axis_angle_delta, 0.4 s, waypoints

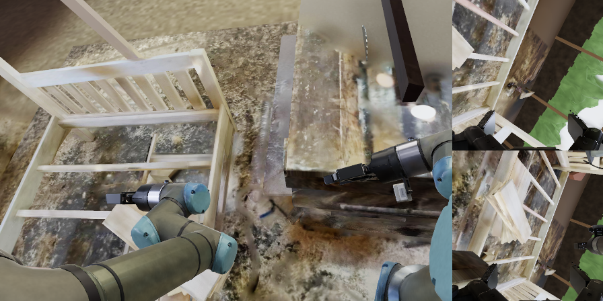R 380 -134 121, 18 84 -51, -30 54 79, 87. L 458 468 133, 36 87 -33, -35 45 82, 87. Camera 13 11 861, 58 13 -80, -10 -97 -23

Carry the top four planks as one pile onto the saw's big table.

right position: -2.2 10.8 -12.3; rotation: 0.98 0.15 0.14 22.9
left position: 1.8 7.8 -12.7; rotation: 0.95 -0.13 -0.27 24.6
